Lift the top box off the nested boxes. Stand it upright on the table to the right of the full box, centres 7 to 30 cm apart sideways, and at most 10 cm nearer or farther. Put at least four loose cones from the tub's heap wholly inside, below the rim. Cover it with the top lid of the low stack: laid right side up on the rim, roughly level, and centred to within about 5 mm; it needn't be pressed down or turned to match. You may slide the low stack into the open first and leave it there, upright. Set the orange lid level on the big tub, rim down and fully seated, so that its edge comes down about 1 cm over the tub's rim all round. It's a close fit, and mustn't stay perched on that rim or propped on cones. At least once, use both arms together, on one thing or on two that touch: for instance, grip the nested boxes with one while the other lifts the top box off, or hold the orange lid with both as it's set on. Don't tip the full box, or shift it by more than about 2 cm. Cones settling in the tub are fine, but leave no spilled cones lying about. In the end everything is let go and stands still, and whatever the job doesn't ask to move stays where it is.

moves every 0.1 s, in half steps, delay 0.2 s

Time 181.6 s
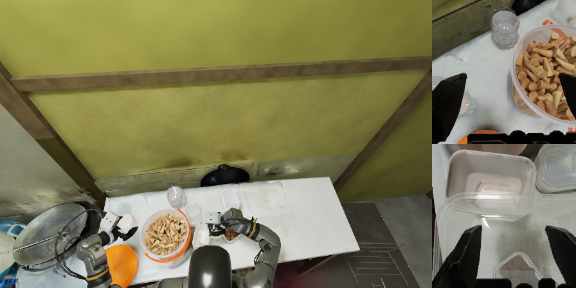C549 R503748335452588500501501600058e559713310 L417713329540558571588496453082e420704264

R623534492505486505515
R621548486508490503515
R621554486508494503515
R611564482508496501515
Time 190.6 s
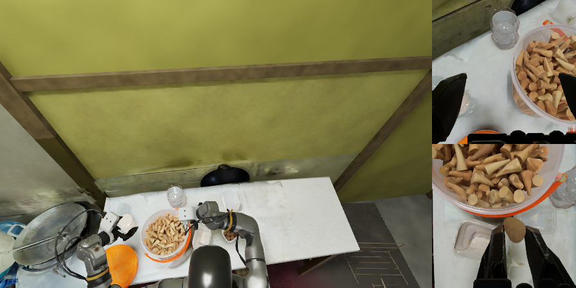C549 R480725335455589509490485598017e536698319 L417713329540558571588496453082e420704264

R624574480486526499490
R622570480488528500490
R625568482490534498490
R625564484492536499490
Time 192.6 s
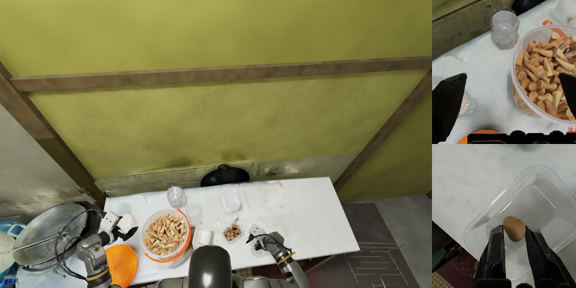C549 R554773324472595513564508577024e578721278 L417713329540558571588496453082e420704264

R503502494
R503500496
hold
hold
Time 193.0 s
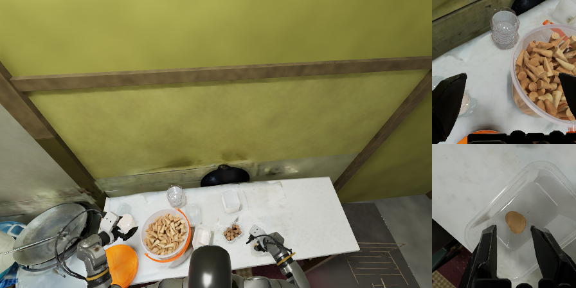C549 R554773324472595512564509576031e578721277 L417713329540558571588496453082e420704264

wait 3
R491484502502496500500
R483470505502490500500
R453462514506474499500
R427468519509458498500
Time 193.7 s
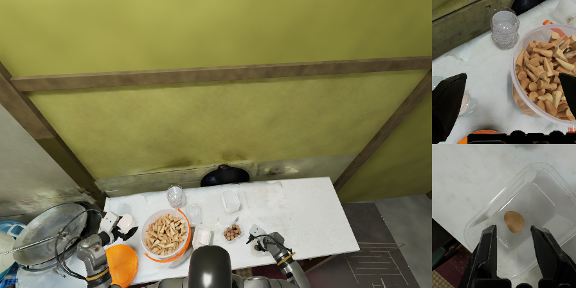C549 R554771324473595513563507578031e578720278 L417713329540558571588496453082e420704264

R407470519509448494500
R399470516510444492500
R387458518514438492500
R377452518516430493500
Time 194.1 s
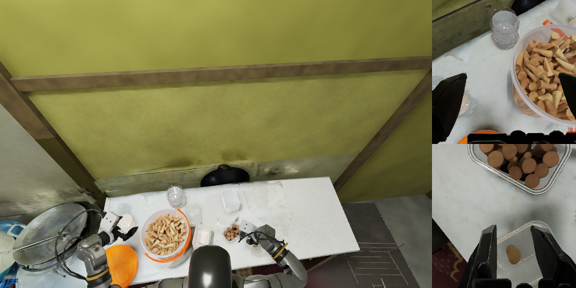C549 R541763330471595514541500591031e576718288 L417713329540558571588496453082e420704264

R373444517520426491500
R375440516520426491500
R377436514522426492500
R377434516522426492500
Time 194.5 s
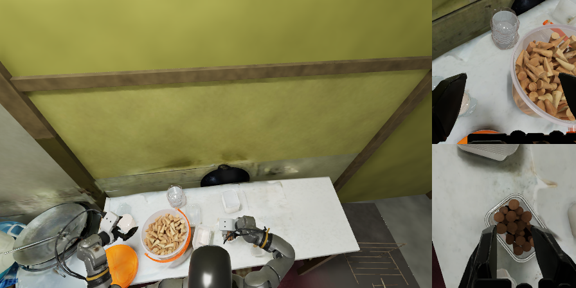C549 R518752335467594513499486599031e567713304 L417713329540558571588496453082e420704264

R383436515524426490495
R384434513526426491495
R389440508526426491500
R391444504526426491500
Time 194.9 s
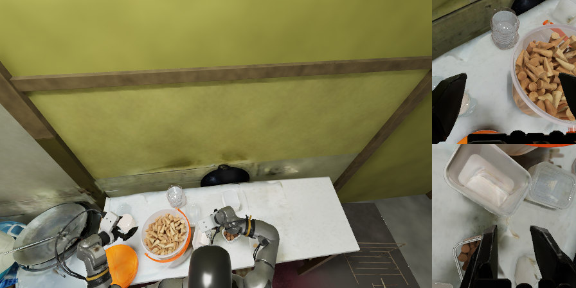C549 R495739337465593511455473585028e552704316 L417713329540558571588496453082e420704264

R396458499525426488500e409444508
R403468496525426488500e409446499
R411492484523426486500
R417512475521424484500
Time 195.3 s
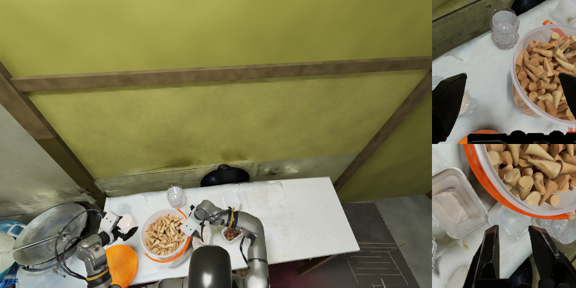C549 R476729337465593510421465550027e536696319 L417713329540558571588496453082e420704264

R432532471522430482495
R447546476522438480495
R465548479517452483500
R480542488515466486500
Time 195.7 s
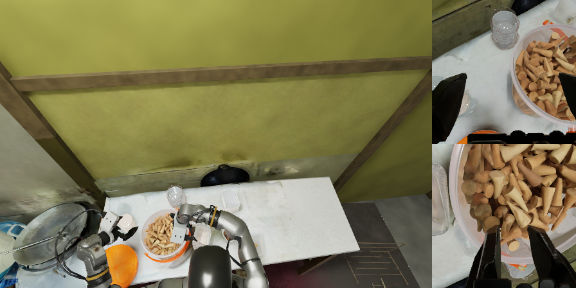C549 R461732331470595506405470506024e520692317 L417713329540558571588496453082e420704264

R494524499510482492500
R496512499507492495500
R499502504
hold
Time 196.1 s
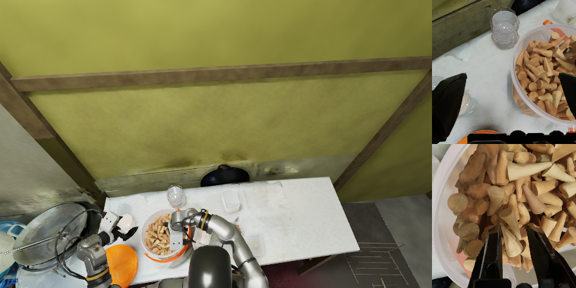C549 R457738328475597506404476485023e513694313 L417713329540558571588496453082e420704264

hold
hold
hold
hold
hold
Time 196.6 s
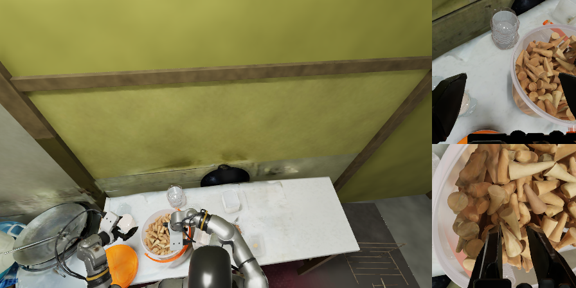C549 R457738328475597507404477484023e513694313 L417713329540558571588496453082e420704264

hold
R497512504500500500504
R495526507
R495530507
R497528506
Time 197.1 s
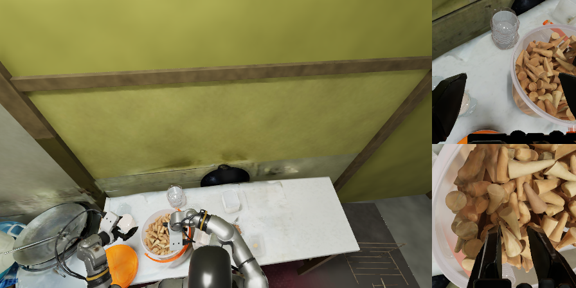C549 R457739328475597508404477484024e512694313 L417713329540558571588496453082e420704264

R499524504
R500524502
R500516500
R500510500
